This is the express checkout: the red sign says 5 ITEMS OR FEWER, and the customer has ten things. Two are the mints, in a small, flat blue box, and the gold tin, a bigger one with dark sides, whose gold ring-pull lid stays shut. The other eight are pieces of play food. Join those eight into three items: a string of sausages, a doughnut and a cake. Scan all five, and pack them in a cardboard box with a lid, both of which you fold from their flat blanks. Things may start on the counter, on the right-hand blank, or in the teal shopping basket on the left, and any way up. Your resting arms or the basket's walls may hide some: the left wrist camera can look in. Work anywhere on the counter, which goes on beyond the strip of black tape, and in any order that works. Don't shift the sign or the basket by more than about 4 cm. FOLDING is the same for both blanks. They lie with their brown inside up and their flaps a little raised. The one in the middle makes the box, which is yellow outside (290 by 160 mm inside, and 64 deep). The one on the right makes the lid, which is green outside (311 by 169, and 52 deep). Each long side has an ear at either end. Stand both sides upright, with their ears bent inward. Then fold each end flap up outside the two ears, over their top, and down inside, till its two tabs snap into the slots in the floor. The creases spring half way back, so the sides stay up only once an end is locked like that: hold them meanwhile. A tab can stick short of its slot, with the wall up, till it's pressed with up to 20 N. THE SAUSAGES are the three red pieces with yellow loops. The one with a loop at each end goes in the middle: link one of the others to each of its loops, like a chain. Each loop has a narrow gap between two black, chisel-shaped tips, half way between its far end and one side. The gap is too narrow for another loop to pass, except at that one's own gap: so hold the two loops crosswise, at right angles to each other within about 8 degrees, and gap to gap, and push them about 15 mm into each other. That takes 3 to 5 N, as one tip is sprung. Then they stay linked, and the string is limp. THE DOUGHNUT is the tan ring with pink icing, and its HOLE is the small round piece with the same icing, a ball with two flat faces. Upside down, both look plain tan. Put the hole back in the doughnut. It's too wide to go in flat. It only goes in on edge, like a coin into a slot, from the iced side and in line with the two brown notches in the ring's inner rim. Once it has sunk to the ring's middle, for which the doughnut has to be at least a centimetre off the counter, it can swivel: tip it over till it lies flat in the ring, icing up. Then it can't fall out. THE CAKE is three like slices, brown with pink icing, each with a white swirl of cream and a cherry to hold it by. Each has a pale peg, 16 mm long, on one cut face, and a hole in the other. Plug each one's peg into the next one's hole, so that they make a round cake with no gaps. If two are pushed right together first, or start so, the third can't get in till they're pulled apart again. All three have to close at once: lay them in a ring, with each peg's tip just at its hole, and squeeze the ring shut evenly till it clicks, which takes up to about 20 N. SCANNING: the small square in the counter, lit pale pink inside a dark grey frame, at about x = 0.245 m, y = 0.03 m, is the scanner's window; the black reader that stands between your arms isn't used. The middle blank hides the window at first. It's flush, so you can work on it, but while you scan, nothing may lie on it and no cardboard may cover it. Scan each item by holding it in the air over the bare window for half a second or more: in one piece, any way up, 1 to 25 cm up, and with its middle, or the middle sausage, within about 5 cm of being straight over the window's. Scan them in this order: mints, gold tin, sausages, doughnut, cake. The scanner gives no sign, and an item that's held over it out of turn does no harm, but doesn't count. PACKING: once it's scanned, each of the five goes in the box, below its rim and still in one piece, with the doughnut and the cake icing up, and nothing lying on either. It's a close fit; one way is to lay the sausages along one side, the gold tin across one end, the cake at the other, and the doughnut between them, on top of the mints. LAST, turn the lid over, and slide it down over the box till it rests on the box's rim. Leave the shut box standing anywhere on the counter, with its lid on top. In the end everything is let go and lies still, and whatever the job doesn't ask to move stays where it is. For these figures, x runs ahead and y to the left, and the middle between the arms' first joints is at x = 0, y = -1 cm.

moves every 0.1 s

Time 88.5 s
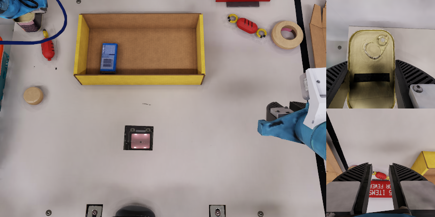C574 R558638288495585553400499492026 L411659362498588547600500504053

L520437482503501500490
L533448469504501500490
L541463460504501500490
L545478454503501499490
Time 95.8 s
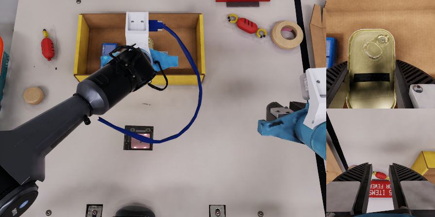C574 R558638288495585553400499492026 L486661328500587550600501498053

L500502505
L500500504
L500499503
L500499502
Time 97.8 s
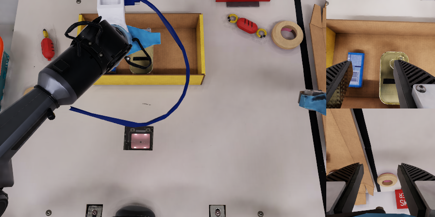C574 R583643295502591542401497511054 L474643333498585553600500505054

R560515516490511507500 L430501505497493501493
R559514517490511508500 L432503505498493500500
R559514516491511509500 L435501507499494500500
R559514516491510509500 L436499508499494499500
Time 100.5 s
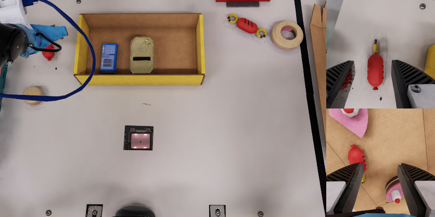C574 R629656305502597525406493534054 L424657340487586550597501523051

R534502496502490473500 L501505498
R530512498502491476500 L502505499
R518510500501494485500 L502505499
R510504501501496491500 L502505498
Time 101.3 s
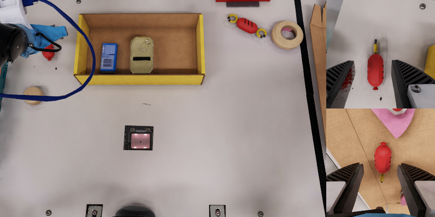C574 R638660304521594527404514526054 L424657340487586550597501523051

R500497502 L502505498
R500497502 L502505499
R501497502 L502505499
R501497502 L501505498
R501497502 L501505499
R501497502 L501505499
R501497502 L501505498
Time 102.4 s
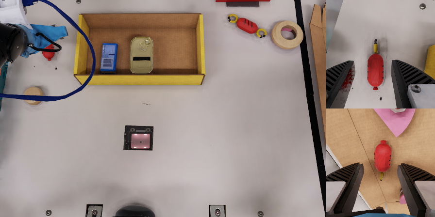C574 R638660304523593528404516525054 L424657340487586550597501523051

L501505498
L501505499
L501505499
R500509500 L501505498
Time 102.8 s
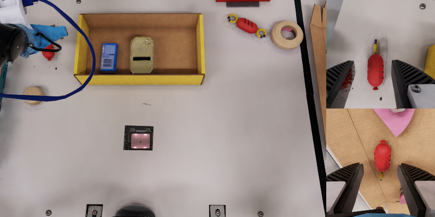C574 R638660304523593528404516525054 L424657340487586550597501523051

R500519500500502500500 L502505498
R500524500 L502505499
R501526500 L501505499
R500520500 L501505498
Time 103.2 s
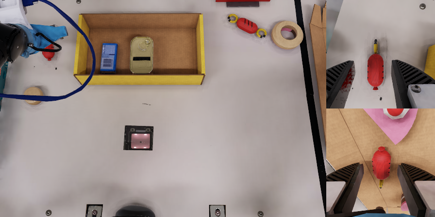C574 R638665304524593528405517527054 L424657340487586550597501523051

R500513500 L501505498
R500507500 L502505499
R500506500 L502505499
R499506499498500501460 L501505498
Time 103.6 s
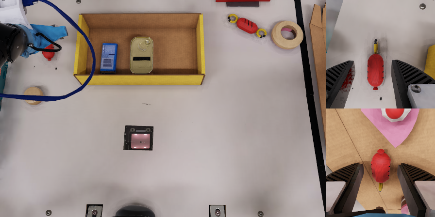C574 R638666304524593528405517527047 L424657340487586550597501523051

R499506499499500501460 L501505498
R500506499499500501460 L501505499
R499506499499500501473 L502505499
R499506500499499501473 L502505498
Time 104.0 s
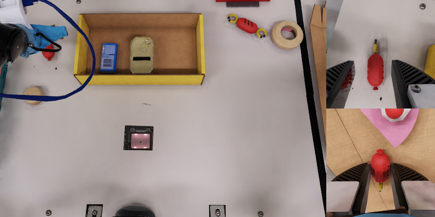C574 R638666304525593528405517527028 L424657340487586550597501523051

R499506500499499501473 L501505498
R499482499 L501505499
R498458499 L501505499
R483447497498497502490 L501505499
R468445497499495501490 L501505498
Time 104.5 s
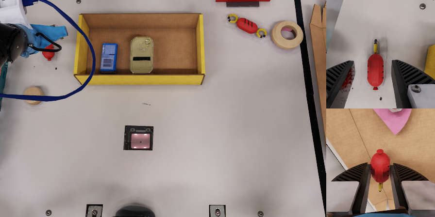C574 R636655304524593528405517526028 L424657340487586550597501523051

R448468494499492502490 L502505498
R435489492498489503490 L502505498
R429505489497489503490 L501505498
R427510489496489503490 L501505498
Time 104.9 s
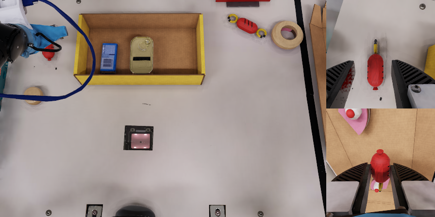C574 R619649302520593530402516515028 L424656340487586550597501523051

R429508491498489502490 L501505498
R431505493499489501490 L501505498
R432504493500490501490 L501505498
R432504493500490501490 L501505498
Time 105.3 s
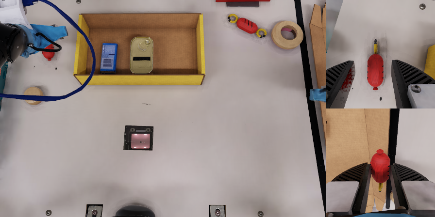C574 R591651298513595530401514500028 L424656340487586550597501523051

R432505492499490500490 L501505498
R432505492499490500490 L501505498
R432505492499490500490 L501505498
R433505491499491500490 L501505499
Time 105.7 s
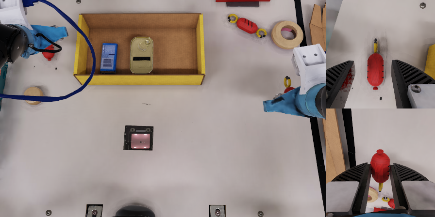C574 R568652296510594531402514487028 L424657339487586550597501523051

R432505490499491500490 L500503499
R433506489499491500490 L500502500
R433506488498491500490
R434507487497491499490
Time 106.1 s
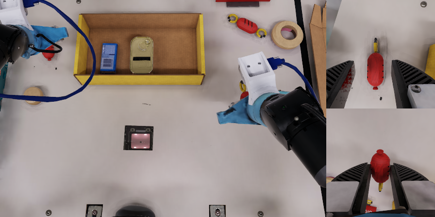C574 R544653294504594534404514474028 L424657339487586549597501523051

R435508488497491498490
R434507490498491498490
R434506492499491498490
R434505492499491498490
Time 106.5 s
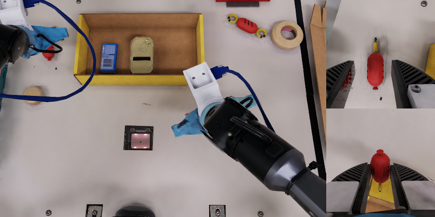C574 R521655290500594534408514462028 L424658339487586549597501523051

R434505492499491498490
R434505491500491498490
R434506491500491498490
R434506492500491497490
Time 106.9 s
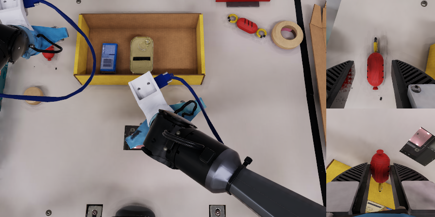C574 R497656288496594534414514452028 L424658339487586549597501523051

R434506492500491497490
R435505492501491497490
R436505492501490498490
R436505492501490498490
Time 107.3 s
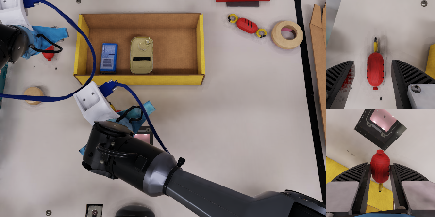C574 R473657285491593535420514442028 L424658339487586549597501523051

R446515493501492498490
R457526494500493497490
R478527497500496496490
R493522500500498497490
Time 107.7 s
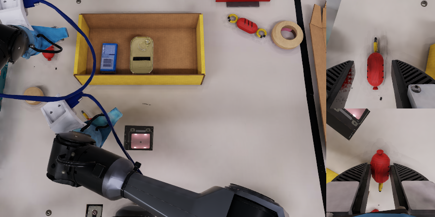C574 R460664283490593535425516436028 L424658339487586549597501523051

R499515502
R499512503
R500510503
R502509502
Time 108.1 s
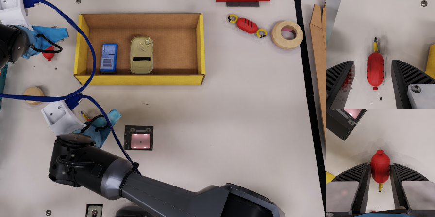C574 R459666283489593535425515436028 L424658339487586549597501523051

R503507502
R503506502
R503506502500501498514
R503506502500501498511
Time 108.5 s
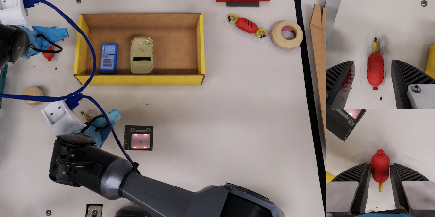C574 R459666283489593535425515436033 L424658339487586549597501523051

R503506502500501498508
R503506501
R503506501
R503506501
R503506501
R503506501
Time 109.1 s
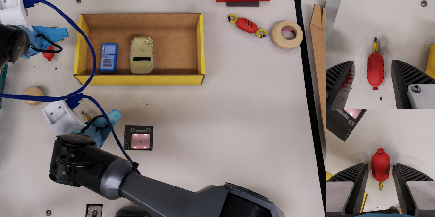C574 R459667283489593536425516436038 L424658339487586549597501523051

R502505501
R502503501
R502501501
R501500501
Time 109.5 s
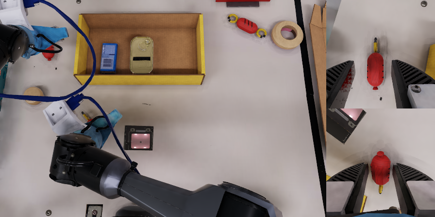C574 R459668283490593535425516436038 L424658339487586549597501523051

hold
R502477500
R502454500501500501500
R511441507501503503500
R520436513501506505500
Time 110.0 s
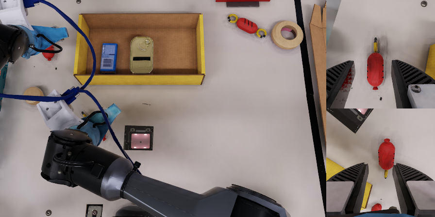C574 R460657285490592537424517437038 L424658339487586549597501523051

R536453525501512505500
R549472534501517504500
R557487538500520503500
R559495539500521503500
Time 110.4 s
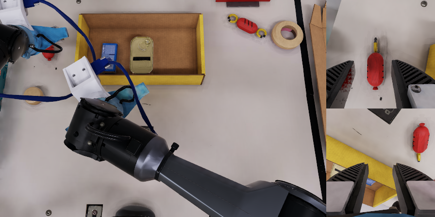C574 R475648295493592539413514452038 L424658339487586549597501523051

R557494540502521504500
R554491541503520505500
R554489541503520505500
R554489542503519505500
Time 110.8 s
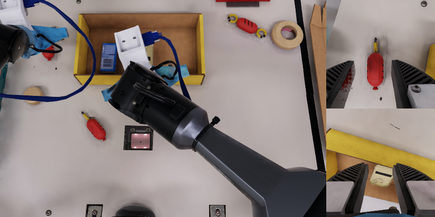C574 R493647308500591542404511475038 L424658339487586549597501523051

R555490541504519505500
R555490541504520505500
R555490541504520504500
R555490541504520504500
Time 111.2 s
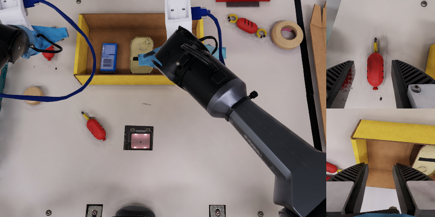C574 R512645321506590544400508498038 L424658339487586549597501523051

R554488542505519504500
R553490543505519504500
R553492543504519504500
R554492543504520504500
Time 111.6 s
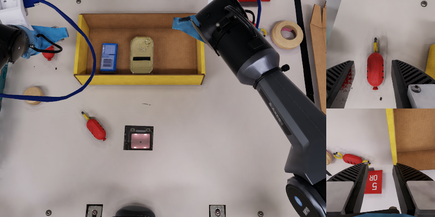C574 R529643335513588546402504520038 L424658339487586549597501523051

R555492541504520503500
R556492538503520503500
R556497537503521503500
R556502537503522503500
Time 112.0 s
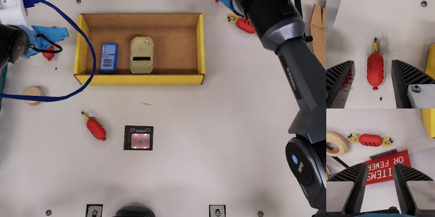C574 R546641350520586547409499542038 L424658339487586549597501523051

R540519526501516502500
R526534515498509500500
R512544506497503500500
R503548505
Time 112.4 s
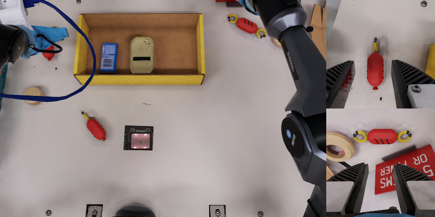C574 R555653354525587542414500551038 L424658339487586549597501523051

R500533503
R501516503
R502502503
R502496503
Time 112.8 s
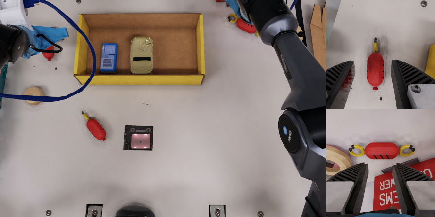C574 R555660354525588542414500551038 L424658339487586549597501523051

R502496502
R502497502
R502497502
R502497502
R502497502
R502497502
R502497501
R502497501
R502497501
R502497501
R502497501500500500462
R502497501500500500462
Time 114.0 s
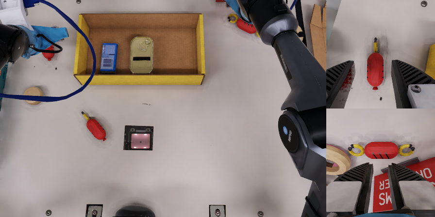C574 R555660355525587542414499551013 L424658339487586549597501523051

R502497501500500500478
R502497501
R502497501
R502497501
R501497501
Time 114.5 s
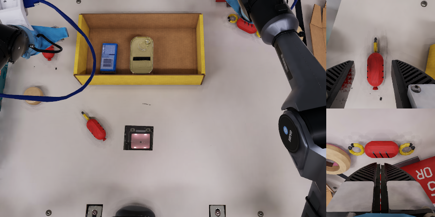C574 R555659355525587542414499551000 L424658339487586549597501523051

R501502500
R501507500
R500514499
R500519498
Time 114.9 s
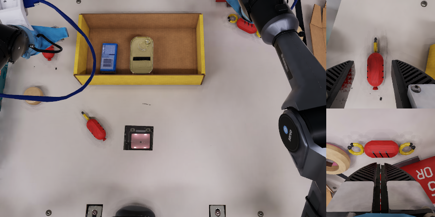C574 R555660355524587543414499551000 L424658339487586549597501523051

R500517498
R500512498
R497507495
R495507491
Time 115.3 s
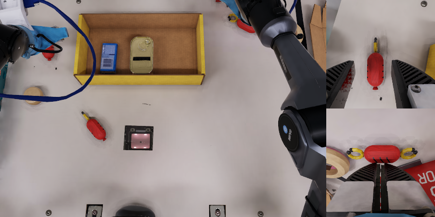C574 R555662355525587544414499551000 L424658339487586549597501523051

R493508487
R492508485
R492509485
R492509485
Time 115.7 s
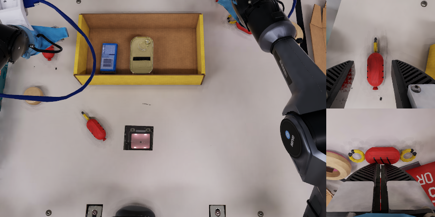C574 R554662353525586544414498551000 L424658339487586549597501523051

R494501488
R496493491
R500493496
R501493501
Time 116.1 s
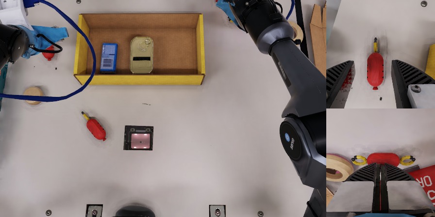C574 R553661351525587543414500551000 L424658339487586549597501523051

R501495504
R503500504
R502511500
R500517497
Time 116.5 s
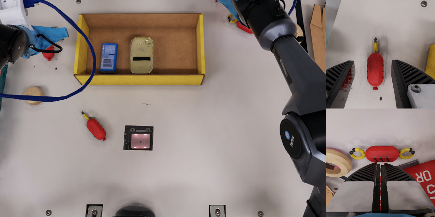C574 R554660353525586544414499551000 L424658339487586549597501523051

R498515497
R498511498
R496507495
R494507491
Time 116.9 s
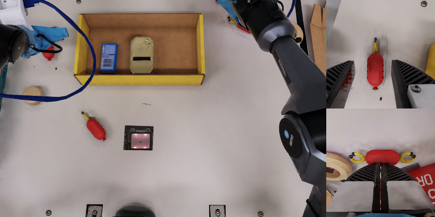C574 R554662353525587543414499551000 L424658339487586549597501523051

R492508488
R492508485
R492508485
R493508486
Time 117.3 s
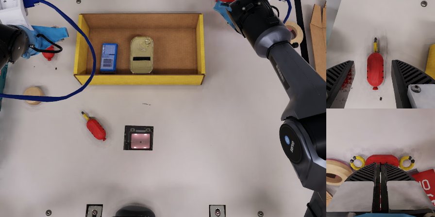C574 R552664349525587542414500551000 L424658339487586549597501523051

R495497491
R497485496
R498483499
R498486499
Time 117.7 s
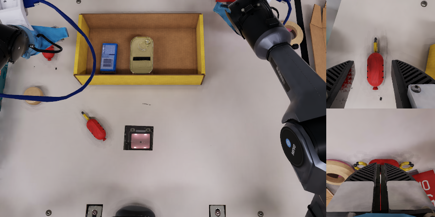C574 R552662348525587542414500551000 L424658339487586549597501523051

R497492498
R497495498
R497495497
R497495497
R497496498
R497496498
R497495498
R497495498
R497495498
R497496497
R497496497
R497496498
R497497498
R497497498
R497497498
R497497498
R498497498
R498497498
R497497498
R497497498
R497497498
R497498498499509508500
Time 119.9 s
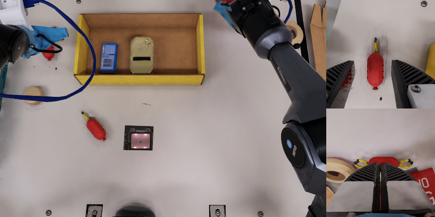C574 R551661348525587542415499552000 L424658339487586549597501523051

R497498498498518515500
R498498499497525521500
R501503498496528523500
R502507496495528523500
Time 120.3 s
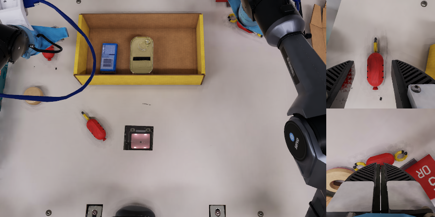C574 R550658349516592536432484572000 L424658339487586549597501523051

R501508496494528523500
R499508497494528523500
R499507497494528523500
R499506497494528523500
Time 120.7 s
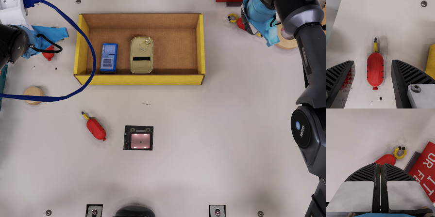C574 R549659349502596529463474589000 L424658339487586549597501523051

R498506497494528523500
R498505498494528524500
R498505498493527524500
R498505498493527524540
